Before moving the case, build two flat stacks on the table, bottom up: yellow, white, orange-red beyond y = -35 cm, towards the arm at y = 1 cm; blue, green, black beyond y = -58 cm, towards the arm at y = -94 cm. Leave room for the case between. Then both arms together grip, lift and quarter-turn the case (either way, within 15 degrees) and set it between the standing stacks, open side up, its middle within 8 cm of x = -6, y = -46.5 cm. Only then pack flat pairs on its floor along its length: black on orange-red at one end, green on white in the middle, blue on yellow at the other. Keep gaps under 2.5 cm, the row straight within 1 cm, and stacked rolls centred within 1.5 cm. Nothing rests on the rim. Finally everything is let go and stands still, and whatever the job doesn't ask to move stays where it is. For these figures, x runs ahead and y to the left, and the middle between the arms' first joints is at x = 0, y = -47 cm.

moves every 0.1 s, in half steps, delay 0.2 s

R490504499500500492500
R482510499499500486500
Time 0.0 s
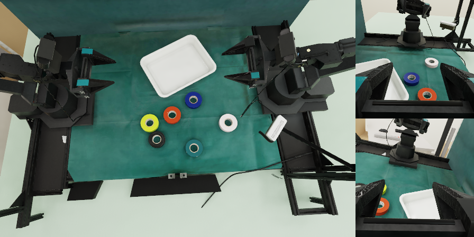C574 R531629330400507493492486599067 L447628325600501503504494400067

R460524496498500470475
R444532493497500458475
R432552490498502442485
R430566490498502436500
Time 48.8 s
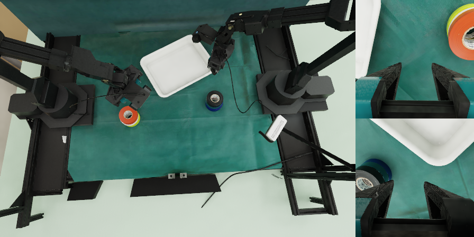C574 R534676356490597480552522582042 L451676331512598515437520425042

R478514625489562519500 L528522600511540481500
R478522591493548516500 L522528569507530486500
R478524561495534514500 L515528545505520490500
R480512527497518510500 L509520519502510494500
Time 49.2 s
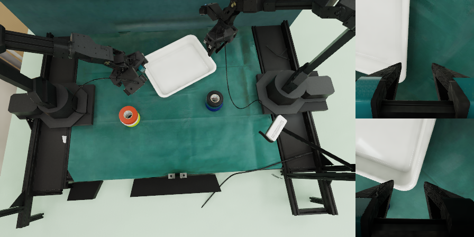C574 R532679377474594478577534555042 L456679349527594518421533448042

R483500513500508506500 L504510504
R490492507 L500504500
R492490507
R490490505
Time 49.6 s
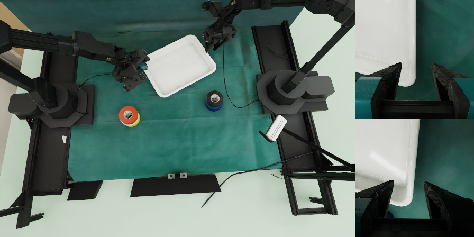C574 R531683382468593479581538545042 L458682353532593518419537454042

R490490505
R494492506
R496496504
R496496502
hold
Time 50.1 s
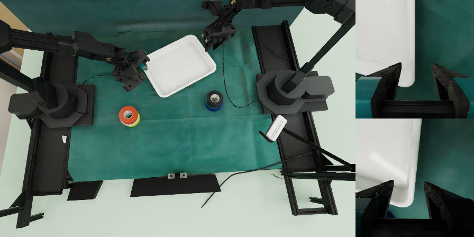C574 R530682382468592480581538545042 L457682353532593517419537454042

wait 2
R500516500 L512516507
R500532498 L523530513
R498542496 L529538516
R499544490 L529530516
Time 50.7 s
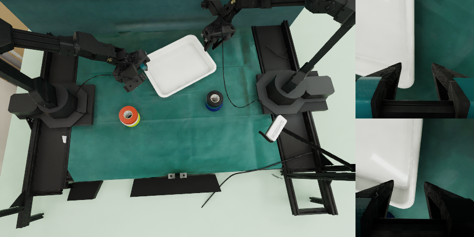C574 R529682383467592480581539545042 L457683353532593517419536454042

R501538490 L525522512
R499534486 L521516509
R499530486 L518512507
R499528484 L516510507
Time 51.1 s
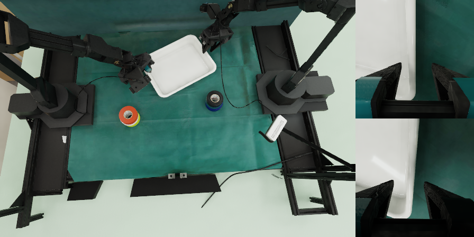C574 R528688384466592481581539544042 L461691355531594517418535454042

R501526484 L516506507
R501526484 L516506507
R501524484 L514508507
R501524484 L513508509
